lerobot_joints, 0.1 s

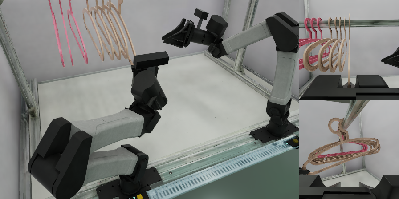R joints 22 99 60 60 -46 22, 386 -4 286, 32 91 25, 95 -31 -10, 45. L joints -61 37 15 52 -54 26, 234 186 272, 95 -6 29, -6 -100 -1, 3. Camera -414 422 629, 75 -33 -58, -41 -91 0
{"right_j1.pos": 22.3, "right_j2.pos": 98.7, "right_j3.pos": 60.3, "right_j4.pos": 59.7, "right_j5.pos": -46.5, "right_j6.pos": 21.7, "right_grip.pos": 61, "left_j1.pos": -61.2, "left_j2.pos": 37.2, "left_j3.pos": 14.9, "left_j4.pos": 52.3, "left_j5.pos": -54.1, "left_j6.pos": 25.8, "left_grip.pos": 4}

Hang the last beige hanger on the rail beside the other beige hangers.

{"right_j1.pos": 21.2, "right_j2.pos": 95.7, "right_j3.pos": 57.9, "right_j4.pos": 62.0, "right_j5.pos": -47.7, "right_j6.pos": 19.7, "right_grip.pos": 62, "left_j1.pos": -60.9, "left_j2.pos": 37.1, "left_j3.pos": 16.0, "left_j4.pos": 50.3, "left_j5.pos": -53.8, "left_j6.pos": 25.6, "left_grip.pos": 0}
